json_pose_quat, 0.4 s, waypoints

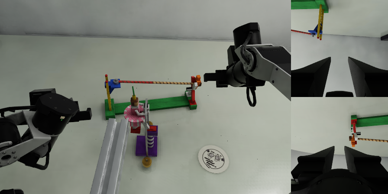R 399 -241 213, 57 2 -82, -8 100 -3, 22. L 247 204 258, 90 13 -42, -15 99 -3, 35. Camera -122 -37 708, 66 5 -75, 8 -100 0
{"right": {"position": [0.399, -0.241, 0.213], "rotation": [0.301, -0.042, 0.953, -0.003], "gripper": 0.022}, "left": {"position": [0.247, 0.204, 0.258], "rotation": [0.540, -0.073, 0.838, 0.030], "gripper": 0.035}}

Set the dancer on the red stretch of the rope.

{"right": {"position": [0.302, -0.302, 0.255], "rotation": [0.413, 0.033, 0.910, -0.026]}, "left": {"position": [0.232, 0.082, 0.256], "rotation": [0.601, -0.042, 0.798, 0.015], "gripper": 0.036}}
